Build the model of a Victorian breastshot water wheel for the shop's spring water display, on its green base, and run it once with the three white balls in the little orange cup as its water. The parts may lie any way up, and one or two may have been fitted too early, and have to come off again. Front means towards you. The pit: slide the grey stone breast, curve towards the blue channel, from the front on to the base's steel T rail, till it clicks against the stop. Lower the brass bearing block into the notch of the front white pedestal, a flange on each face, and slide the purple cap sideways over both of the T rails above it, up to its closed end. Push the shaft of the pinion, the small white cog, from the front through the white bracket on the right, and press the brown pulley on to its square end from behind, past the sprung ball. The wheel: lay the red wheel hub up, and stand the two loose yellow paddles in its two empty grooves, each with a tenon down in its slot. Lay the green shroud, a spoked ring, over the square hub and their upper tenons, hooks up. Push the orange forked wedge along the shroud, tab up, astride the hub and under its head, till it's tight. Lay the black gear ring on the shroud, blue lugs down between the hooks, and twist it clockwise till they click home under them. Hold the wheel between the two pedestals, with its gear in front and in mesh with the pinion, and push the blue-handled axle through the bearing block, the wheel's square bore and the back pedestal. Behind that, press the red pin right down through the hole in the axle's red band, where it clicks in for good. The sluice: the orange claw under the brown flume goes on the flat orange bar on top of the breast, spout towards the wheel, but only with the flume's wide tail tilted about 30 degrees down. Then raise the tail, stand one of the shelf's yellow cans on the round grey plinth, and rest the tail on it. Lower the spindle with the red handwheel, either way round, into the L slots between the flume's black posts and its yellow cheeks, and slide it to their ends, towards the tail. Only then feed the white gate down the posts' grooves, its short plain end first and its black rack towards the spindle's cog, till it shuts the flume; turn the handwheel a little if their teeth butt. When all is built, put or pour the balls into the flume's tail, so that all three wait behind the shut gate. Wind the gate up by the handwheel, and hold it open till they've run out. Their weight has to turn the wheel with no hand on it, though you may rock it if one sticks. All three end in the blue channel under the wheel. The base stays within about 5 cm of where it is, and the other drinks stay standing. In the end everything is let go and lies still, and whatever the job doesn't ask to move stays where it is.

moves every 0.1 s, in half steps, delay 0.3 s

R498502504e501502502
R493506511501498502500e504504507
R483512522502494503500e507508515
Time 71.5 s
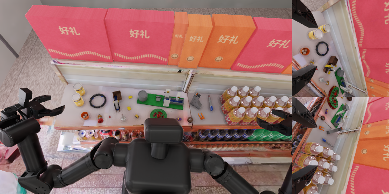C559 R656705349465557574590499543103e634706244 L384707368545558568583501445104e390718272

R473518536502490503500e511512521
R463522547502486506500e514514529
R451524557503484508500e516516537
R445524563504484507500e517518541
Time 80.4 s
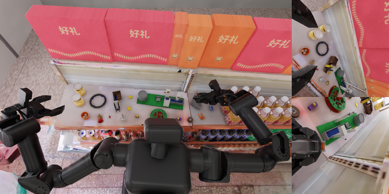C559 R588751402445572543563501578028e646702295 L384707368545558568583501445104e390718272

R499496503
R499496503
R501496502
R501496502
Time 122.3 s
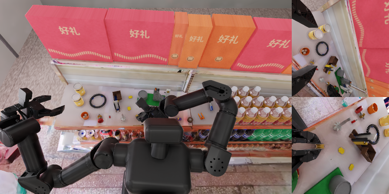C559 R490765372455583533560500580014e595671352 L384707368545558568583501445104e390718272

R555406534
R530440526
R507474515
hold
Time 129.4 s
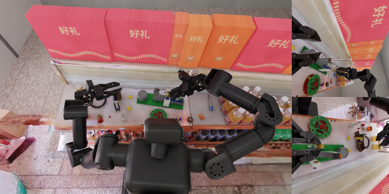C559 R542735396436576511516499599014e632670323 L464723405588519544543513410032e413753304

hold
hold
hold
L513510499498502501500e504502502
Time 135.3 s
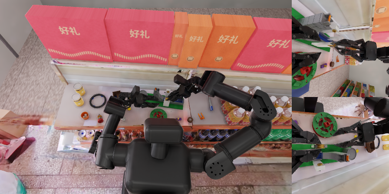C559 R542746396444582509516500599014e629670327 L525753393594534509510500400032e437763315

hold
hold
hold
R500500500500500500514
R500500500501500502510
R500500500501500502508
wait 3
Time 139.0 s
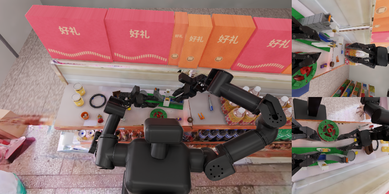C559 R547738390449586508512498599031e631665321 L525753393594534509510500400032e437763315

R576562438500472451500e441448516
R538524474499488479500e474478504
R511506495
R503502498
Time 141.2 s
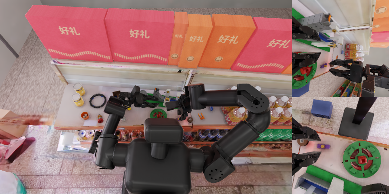C559 R561763370499600500479499598031e615650329 L525753393594534509510500400032e437763315

R501512502500504500500
R502512503
R500510504
R499510503
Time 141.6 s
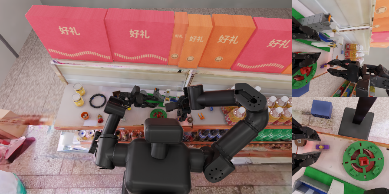C559 R561766369500600500480500598031e614651331 L525753393594534509510500400032e437763315

R501508502
R502508503502502499500
R502508503
R500508500
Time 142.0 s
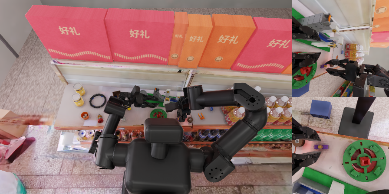C559 R561768369500600500481500598031e614652332 L525753393594534509510500400032e437763315

R501508502500502500500
R501508502
R501508502
R501508502500504500500
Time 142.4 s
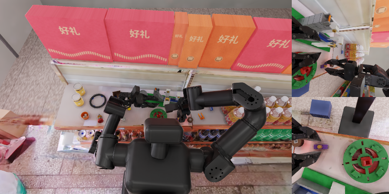C559 R561770369500600500481500598031e614653333 L525753393594534509510500400032e437763315

R501508502
R500506504
R500502504500502500476
R500500504502500499476
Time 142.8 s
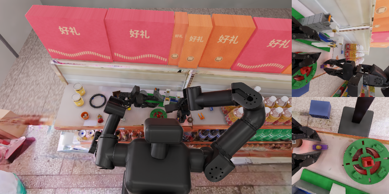C559 R562772369500600500483500599031e613654334 L525753393594534509510500400032e437763315

R499500503502500499482
R500500500500500500493
R500500500500500500493
R500500500500500500493
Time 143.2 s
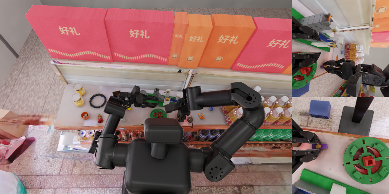C559 R562772370500600500483500599015e613654334 L525753393594534509510500400032e437763315

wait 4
R501478502
R500456500
R497464507
R497484507
R499496503
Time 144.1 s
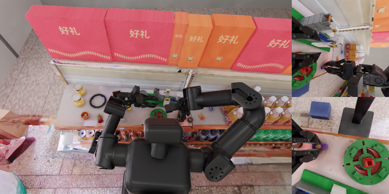C559 R562770369501600499483501599015e613654333 L525753393594534509510500400032e437763315

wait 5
R501490516502506499490e496496500
R503468550502516496490e478486507
R498438584501526494490e455476514
R485414604504534495490e440468517
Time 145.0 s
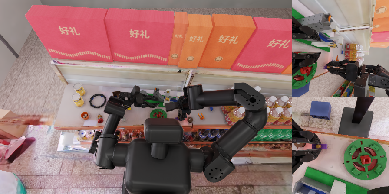C559 R562767370501600500484500599015e613651332 L525753393594534509510500400032e437763315

R467404601504534500490e434470516
R458414579503528505490e442474513
R467442549503518505490e461484506
R487474520503506501490e483494503
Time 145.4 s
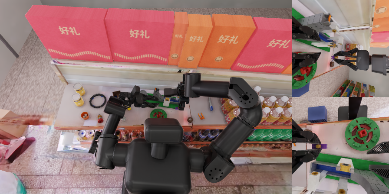C559 R560754385503600499505501600015e605647334 L525753393594534509510500400032e437763315

R496494505
hold
hold
hold
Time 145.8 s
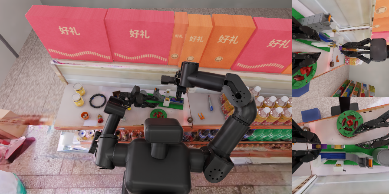C559 R555744393501600500516500599015e598644335 L525753393594534509510500400032e437763315

R497502502
R494504502
R494502502499500503490
R494502502
R492502503
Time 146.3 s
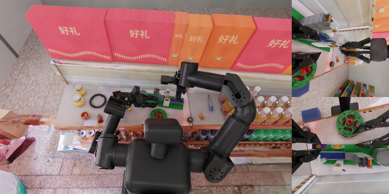C559 R555744394501600500515499599015e598644336 L525753393594534509510500400032e437763315

R492502503
R496502500
hold
hold
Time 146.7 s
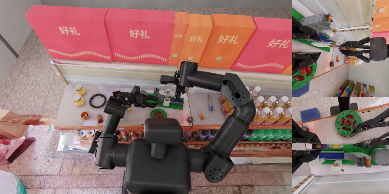C559 R554744394500600500516500599015e597645336 L525753393594534509510500400032e437763315

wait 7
R496502500
R494502502
R492500503501502502490
R495498503
R495498503
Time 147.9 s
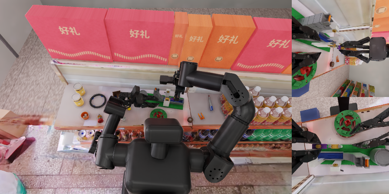C559 R553745394500600500515500599015e597645337 L525753393594534509510500400032e437763315

R492500503
R490500504
R489500502
R500500500
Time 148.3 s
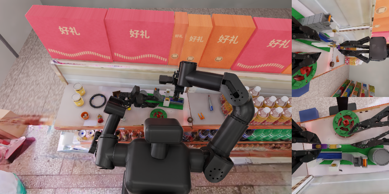C559 R551745394499600500516500599015e596645337 L525753393594534509510500400032e437763315

R500500500
hold
hold
hold
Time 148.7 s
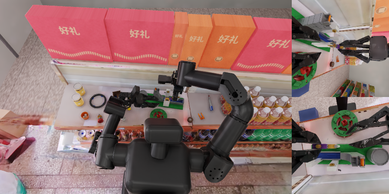C559 R550745395499600501516500599015e595645338 L525753393594534509510500400032e437763315

R498500501
R494498502499500498490
R492500503
R492500503
R492500503
R491500501
R494500502
R496500500
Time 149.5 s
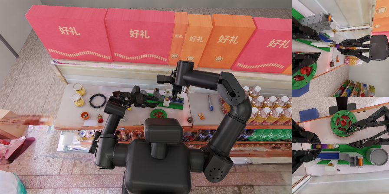C559 R549744395500600500516500599015e593645338 L525753393594534509510500400032e437763315

R494500502
R492500503e501512509
R491500501e502512511
R493500500
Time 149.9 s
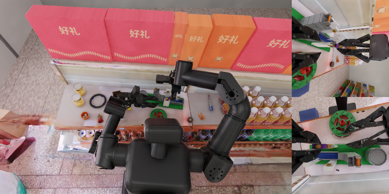C559 R547744395500600500516500599015e593645339 L525753393594534509510500400032e437763315

R494500502
R492500503
R491500501
R491500501
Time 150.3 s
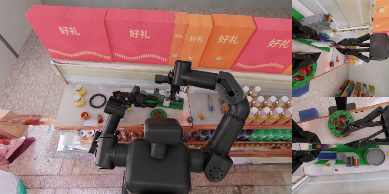C559 R546744395500600500516500599015e592646340 L525753393594534509510500400032e437763315

R494500502
R494500502
R494500502e504512510
R492500503e502514511
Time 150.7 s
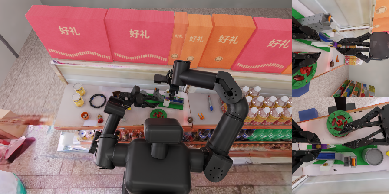C559 R544744395500600500516500599015e591647341 L525753393594534509510500400032e437763315

R489500502
R496500500
R496500500
R494500502
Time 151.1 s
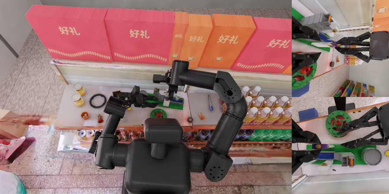C559 R543744396500600500516500599015e591648342 L525753393594534509510500400032e437763315

R489500502
R489500502
R494500502e503512508
R500500500
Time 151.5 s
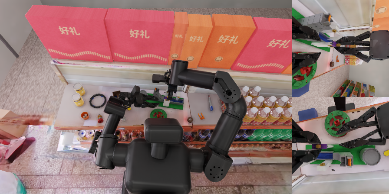C559 R542744396500600500516500599015e591649342 L525753393594534509510500400032e437763315

R500500500500500500490
hold
hold
hold
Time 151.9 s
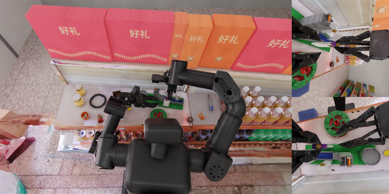C559 R542744396500600500517500599015e591650343 L525753393594534509510500400032e437763315

hold
R500500500500500500514
R500500500500500500510
R500500500500500500508
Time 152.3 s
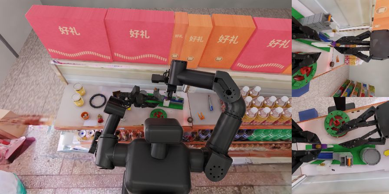C559 R542744396501600500517500599015e590650343 L525753393594534509510500400032e437763315

hold
hold
hold
hold
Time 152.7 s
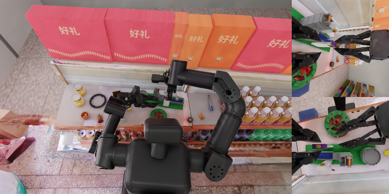C559 R542744396501600500517500599024e590649343 L525753393594534509510500400032e437763315

R500468500
R500436500
R501450509
R500480507
R501498502
hold
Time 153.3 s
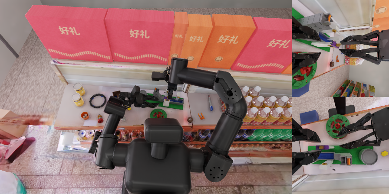C559 R541738395501600499517501599024e590647341 L525753393594534509510500400032e436763315

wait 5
L481492503e487496501
L429472514498498501500e456482509
L370440523497496502500e421460517
L336404521e400442521
L337382508504496502500e397432517
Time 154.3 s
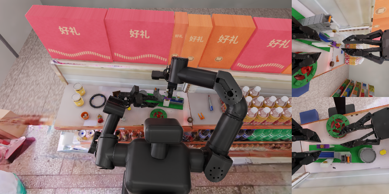C559 R541736396501600500517500599024e590646341 L521751393594534508509499400032e434761315

L366384494508498502500e412434511
L415418490508500502500e444454505
L465466496e475478502
L492492498
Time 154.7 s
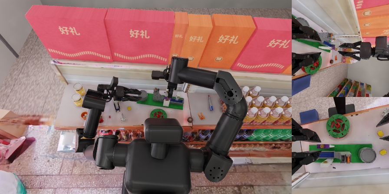C559 R541736396501600500517500599024e590646341 L492732394594533509510498401032e417752319

hold
hold
hold
R484474493
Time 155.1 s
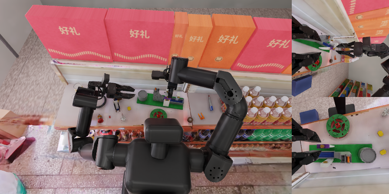C559 R541736396501600500517500599024e589646340 L485725393594534510510501401032e411747319

R467450485
R452436483
R452436483
R470462490
R489486498
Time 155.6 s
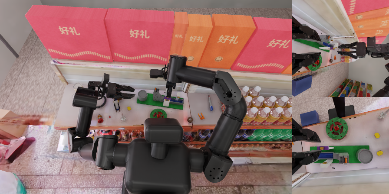C559 R538730394501600499517500598024e587643339 L484725393594534510510501401032e411746319

hold
hold
hold
hold
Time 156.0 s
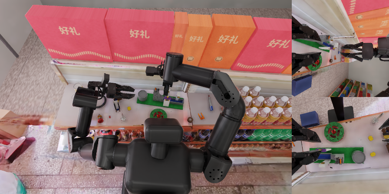C559 R533724393501600500517500599024e583641337 L484725393594534510510500401032e411746319

hold
R494508499499498503500e502504503
R481532500499490506500e510518515
R464568499500482512500e519538530
R444598490498476520500e531558542
R423614475497472528500e540576548
R402620460497472537500e544592548
R384612443497476547500e549606545
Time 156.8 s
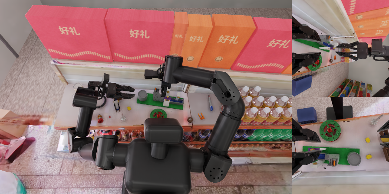C559 R528732393494600502508499600024e586646341 L484725393594534510510500401032e411746319

R374594428496482554500e551616536
R371568419497492559500e551622525
R377538417493500561500e549622514
R390510423492506559500e544618503
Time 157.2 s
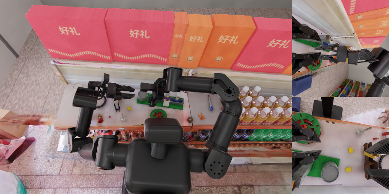C559 R506754387465594500490496599024e595664349 L484725393594534510510500401032e411746319

R410490436492514555500e541608493
R430476449489518547500e534594486
R453472463489518538500e527578483
R470474474492514529500e521558484
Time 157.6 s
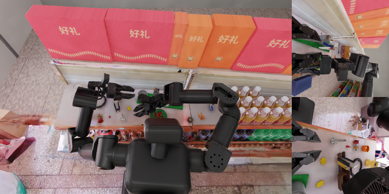C559 R482759374429571501495493600024e604686352 L484725393594534510510500401032e411746319

R485486484495510518500e512534490
R493494493497504507500e504514495
hold
hold
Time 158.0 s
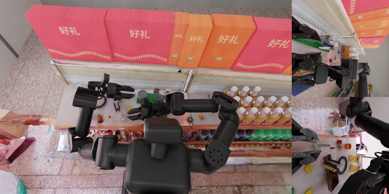C559 R473754368415551507508499600024e610700349 L484725393594534510510500401032e411746319

hold
hold
R492504498
R487508499
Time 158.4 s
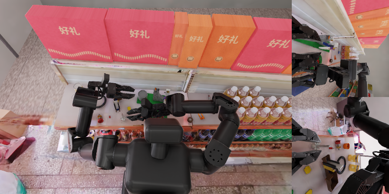C559 R472754367414550508509500600024e610702349 L484725393594534510510500401032e411746319

R487508501
R488508503
R488508503
R489508502
R491508501
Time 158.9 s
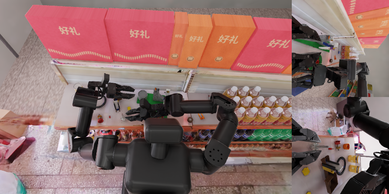C559 R470755367414550507509500600024e608703350 L484725393594534510510500401032e411746319

R491508501
R493508500
R493508500
R494508502
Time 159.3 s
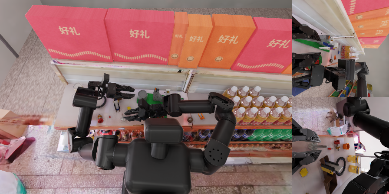C559 R468756367414550507509500600024e606703351 L484725393594534510510500401032e411746319

R494506502
R494506502
R491506501
R491508501
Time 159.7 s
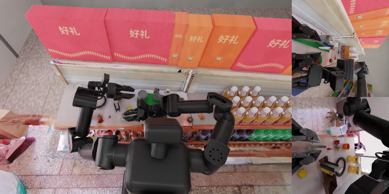C559 R466757368414550507509500600024e604704351 L484725393594534510510500401032e411746319

R493508500
R494508502
R494506502
R498504501500500500476
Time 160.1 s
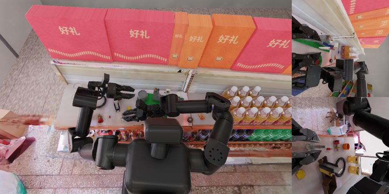C559 R465757368414550507509500600024e603705352 L484725393594534510510500401032e411746319

R500504500500500500476
R501504502500500500484
R501504502500500500491
R503504501500500500491
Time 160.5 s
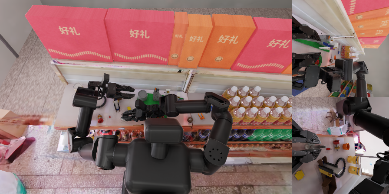C559 R464758368414550507509500600013e602705352 L484725393594534510510500401032e411746319

R503504501500500500491
hold
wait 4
R500480500
R500458500
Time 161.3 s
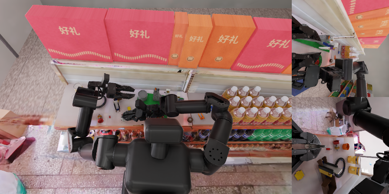C559 R464758368413549507508500600010e602705352 L484725393594534510510500401032e411746319

R498462501
R498478504
R498494501
R497494499
R497494499
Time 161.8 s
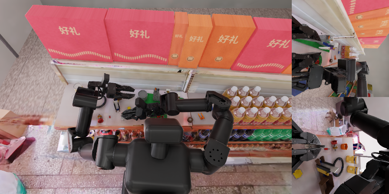C559 R464754368414550507508501600010e602703353 L484725393594534510510500401032e411746319

R497494499
R497494499
R497494499
R497494499
R499496498
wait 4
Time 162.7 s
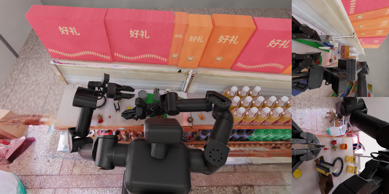C559 R464753368414550507508500600010e603702352 L484725393594534510510500401032e411746319

R506498501498502501491e505500497
R520496506490504506491e523508488
R541492512480510510491e547518473
R564494519472516515491e568526455
R578486519467520523491e584530438
R599488525462524526491e592530421
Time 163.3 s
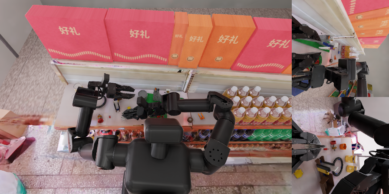C559 R467752368412548506510506599010e606703350 L484725393594534510510500401032e411746319

R612484528462526529491e592524406
R623484534466530529491e589516394
R629486532470532528491e580506388
R632486530472534527491e569494385
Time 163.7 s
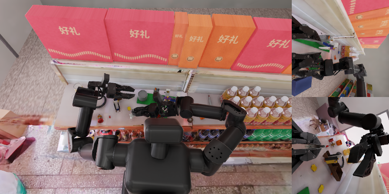C559 R484748372406534509521532592010e622708337 L484725393594534510510500401032e411746319

R629490525476532522491e557486388
R619490517483530518491e543480400
R603492513488526515491e532476416
R577496506490518511491e520478438
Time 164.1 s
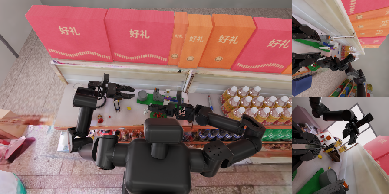C559 R510743379405517525531556577010e638709315 L484725393594534510510500401032e411746319

R547500503494512506491e510486463
R519502500e505496485
R502502496
hold
